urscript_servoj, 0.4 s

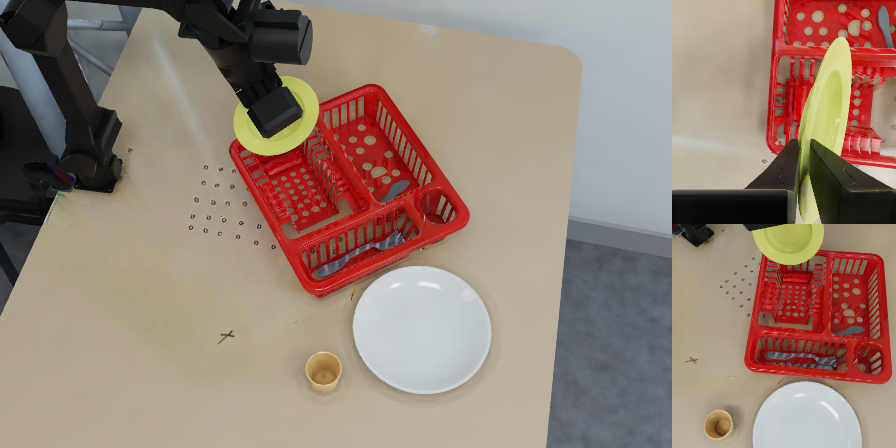R joints -4 88 93 -88 -17 -42, 278 32 222, 13 29 -95, 64 -75 -14, 4. Camera 490 -685 1133, -8 50 -86, 99 15 0
servoj([-0.0643, 1.5310, 1.6221, -1.5414, -0.2991, -0.7298])
rq_move(242)

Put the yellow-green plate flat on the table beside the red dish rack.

servoj([-0.1606, 1.3994, 1.7319, -1.5464, -0.1639, -0.8660])
rq_move(255)
